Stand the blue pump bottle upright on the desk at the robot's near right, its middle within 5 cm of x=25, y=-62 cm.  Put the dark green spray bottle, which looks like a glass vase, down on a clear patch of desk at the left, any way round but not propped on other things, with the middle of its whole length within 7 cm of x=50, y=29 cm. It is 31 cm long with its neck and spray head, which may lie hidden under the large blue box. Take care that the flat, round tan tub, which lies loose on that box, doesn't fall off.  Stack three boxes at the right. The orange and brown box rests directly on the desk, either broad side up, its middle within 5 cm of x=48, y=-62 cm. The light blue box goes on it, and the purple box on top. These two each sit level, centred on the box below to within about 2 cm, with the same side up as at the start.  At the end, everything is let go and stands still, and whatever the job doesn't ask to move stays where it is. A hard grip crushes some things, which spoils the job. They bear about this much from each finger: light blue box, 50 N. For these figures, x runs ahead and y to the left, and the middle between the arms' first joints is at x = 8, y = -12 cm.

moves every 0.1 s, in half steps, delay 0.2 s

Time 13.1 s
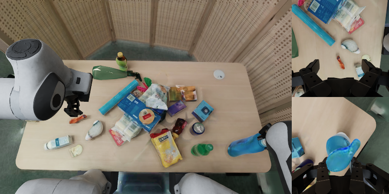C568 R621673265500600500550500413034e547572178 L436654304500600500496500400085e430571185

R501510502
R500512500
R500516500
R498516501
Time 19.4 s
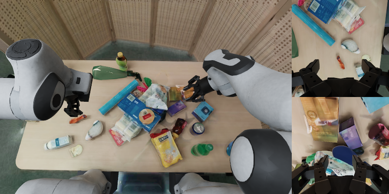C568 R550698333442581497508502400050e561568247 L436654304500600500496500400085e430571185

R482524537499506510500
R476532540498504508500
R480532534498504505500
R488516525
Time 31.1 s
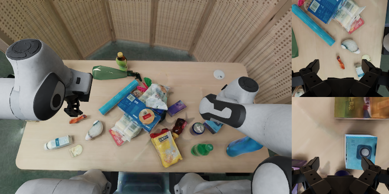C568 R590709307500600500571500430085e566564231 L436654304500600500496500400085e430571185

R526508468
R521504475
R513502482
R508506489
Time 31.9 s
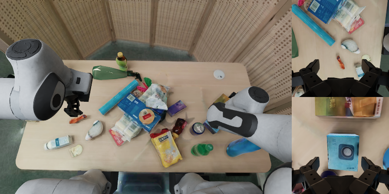C568 R596711300500600500571500430085e568563229 L436654304500600500496500400085e430571185

R502510495
R501506497
hold
hold
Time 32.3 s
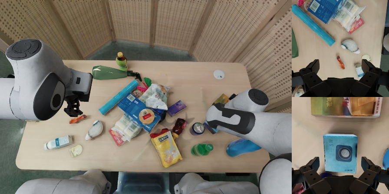C568 R597713299500600500571500430085e567564231 L436654304500600500496500400085e430571185

hold
hold
R500508500
R499516498
R499522498
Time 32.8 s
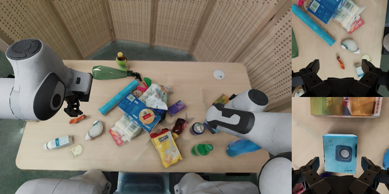C568 R597713299500600500571500430085e567564232 L436654304500600500496500400085e430571185

R500522500
R499514503
R501516502
R501518502
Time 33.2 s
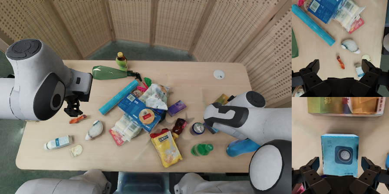C568 R597717298500600500571500430085e565565238 L436654304500600500496500400085e430571185

R500522500
R500520500
R499518503
R501518502
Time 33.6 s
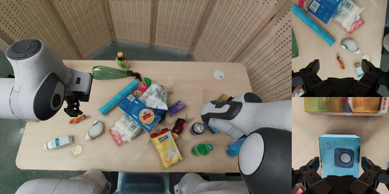C568 R597721298500600500571500430085e564567243 L436654304500600500496500400085e430571185

R501520502
R500518500
R500516500
R501514502
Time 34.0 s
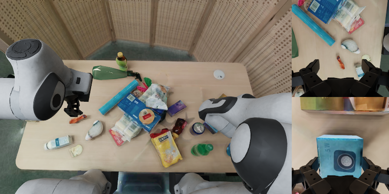C568 R597725298500600500571500430085e563568248 L436654304500600500496500400085e430571185

R501516502
R501514502
R498508501500498500460
R498500501500500500460
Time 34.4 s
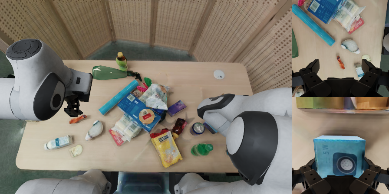C568 R597728298500600500571500430085e562570251 L436654304500600500496500400085e430571185

R500498500500500500460
R500500500500500500460
R500502500500500500460
R500502500500500500460
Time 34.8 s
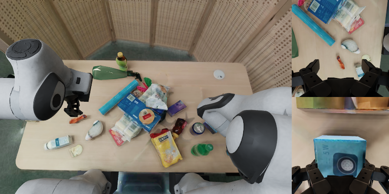C568 R597727299500600500572500430070e563570252 L436654304500600500496500400085e430571185

R500502500500500500460
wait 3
R500482500500502500490
R500462500500506500490
R497446499500520500490
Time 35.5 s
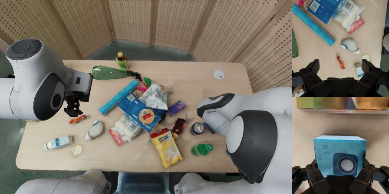C568 R597727299500600500571500430070e563569249 L436654304500600500496500400085e430571185

R498444496500532500490
R501452497497536499490
R503452501498536501490
R506456506500536500490
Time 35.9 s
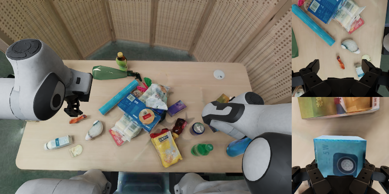C568 R597716299501600500555500417070e566565236 L436654304500600500496500400085e430571185

R510460506500536500490
R511468508499536498490
R510470510499536498490
R514474513500536500490
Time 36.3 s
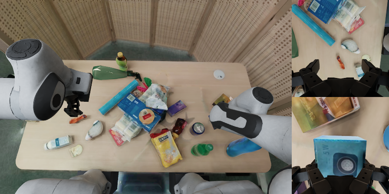C568 R599708300500600500530500405070e569563226 L436654304500600500496500400085e430571185

R516478512498536501490
R520484516500536500490
R519488519500536500490
R522496520500536500490
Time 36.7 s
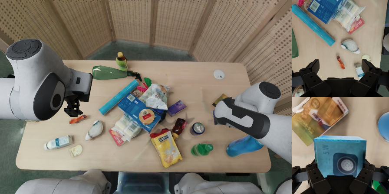C568 R602704303500600500503500400070e569563225 L436654304500600500496500400085e430571185

R525498521497536499490
R527504524497536499490
R529508528500536500490
R539516534500536500490
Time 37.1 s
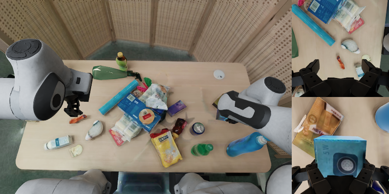C568 R607703307501600499475500403070e568564231 L436654304500600500496500400085e430571185

R546520539500534500490
R531514528500522500490
R521512523500520500490
R519510519501526502490
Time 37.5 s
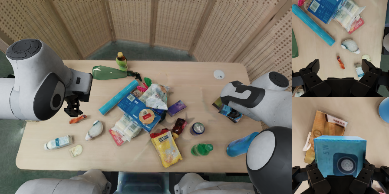C568 R616707314501600499453500412070e566567242 L436654304500600500496500400085e430571185

R527512520500522500490
R518516517500520500490
R508512514500522500490
R511510512500520500490
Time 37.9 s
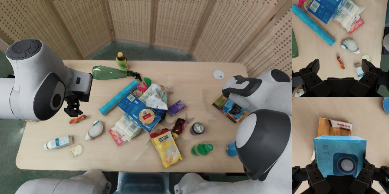C568 R619710317501600499439500421070e566570250 L436654304500600500496500400085e430571185

R512506509500514500490
R507508508501508502490
R505510504501506502490
R505512504500506500490
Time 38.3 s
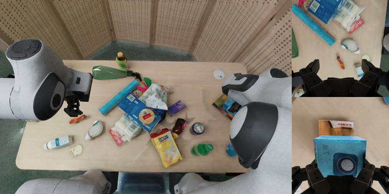C568 R621712319500600500431500428070e565572254 L436654304500600500496500400085e430571185

R506512506500506500490
R503506505
R502502504
hold
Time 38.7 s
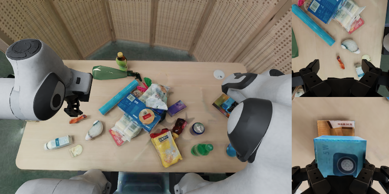C568 R622714320500600499428500431070e565573256 L436654304500600500496500400085e430571185

hold
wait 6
R500508500
R500516500
R502522499499502498490
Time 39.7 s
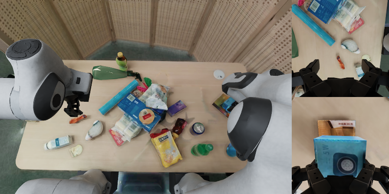C568 R622714320500600500428500431070e565573257 L436654304500600500496500400085e430571185

R503516501
R502512504
R502512504
R503516501
